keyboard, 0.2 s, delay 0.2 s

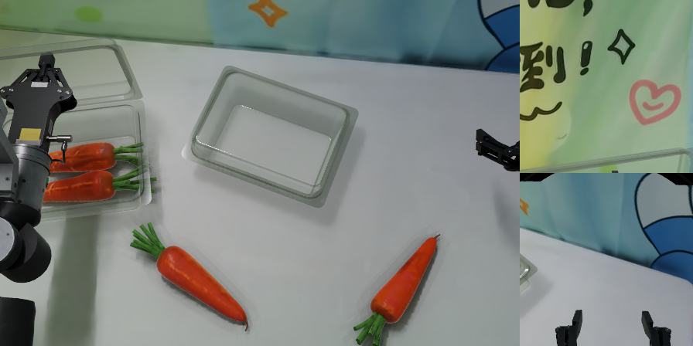R 328 692 353, -23 59 77, 96 4 26, 70. L -277 654 438, 2 6 100, 100 0 -2, 0. Camera 836, 0 92 39, 100 0 0

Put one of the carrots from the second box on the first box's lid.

L> d3 f4 s24 k1 e1 z40
